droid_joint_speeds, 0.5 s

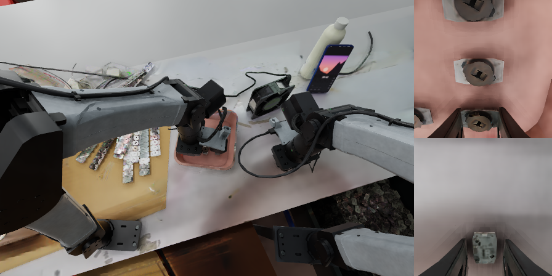R joints 17 88 43 -46 0 -4, 215 -214 16, -1 0 -100, 35 -94 0, 30. L joints -41 110 70 -51 0 53, 251 56 18, -1 1 -100, -100 7 1, 29. Camera 56 -4 554, 39 4 -92, 5 -100 -2

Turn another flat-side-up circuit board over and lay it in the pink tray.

[0.00, 0.00, 0.00, 0.00, 0.00, 0.00, 0.85, 0.00, 0.01, 0.00, 0.00, 0.01, 0.00, 0.59]
